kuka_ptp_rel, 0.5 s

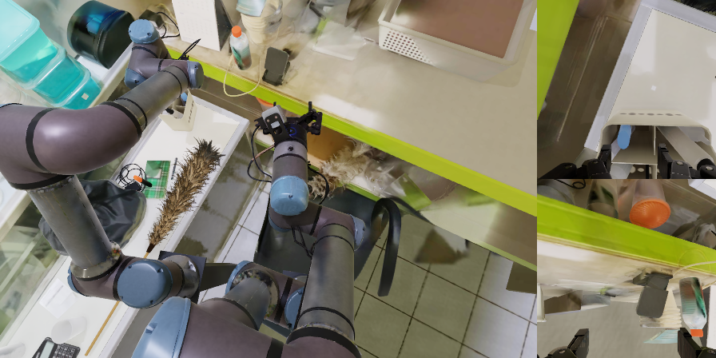R joints 78 -97 147 -209 -73 -6, 509 -102 439, 93 9 -34, -10 99 0, 87. L joints 91 -54 88 -128 -85 -91, 689 374 181, 7 9 -99, -100 -4 -7, 49. Camera 106 -146 1077, 28 11 -95, 15 -99 -7

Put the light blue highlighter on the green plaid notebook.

R: GRIP(87.6)
L: PTP_REL {A1 0.32, A2 3.80, A3 0.52, A4 -4.38, A5 -0.02, A6 0.32}
L: GRIP(48.7)
